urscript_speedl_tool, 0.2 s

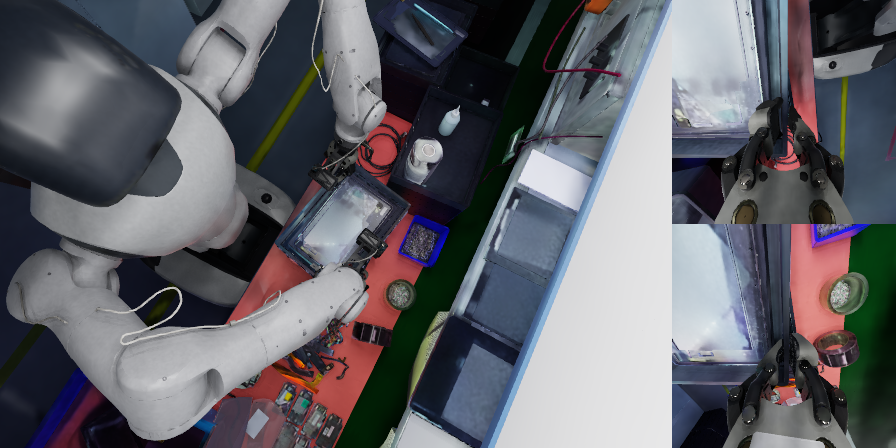R 50 904 83, 19 95 24, 78 0 -63, 6. L -7 902 355, -24 92 -30, -78 0 63, 7. Camera 1098, 0 97 23, 100 0 0

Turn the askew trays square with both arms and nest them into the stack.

speedl(in_tool([0.045, 0.023, 0.013, 0.07, 0.03, -0.22]), a=5) # right
rq_move(254) # right
speedl(in_tool([-0.005, 0.007, -0.003, 0.08, 0.02, -0.15]), a=5) # left
rq_move(255) # left
